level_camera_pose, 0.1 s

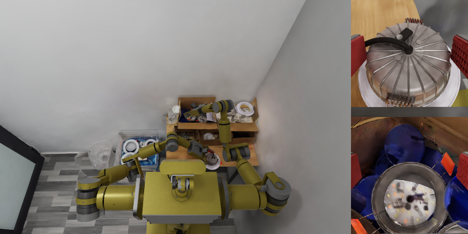R 102 1113 809, -38 79 49, 79 0 61, 82. L 251 1207 494, 77 62 -13, -17 0 -98, 76. Camera 1258, 0 83 56, 100 0 0
R525778452462579549579500561082 L563802374577562487483500402076

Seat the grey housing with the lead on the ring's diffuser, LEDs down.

R525778452462579549579500561083 L563802374578561487483500401071
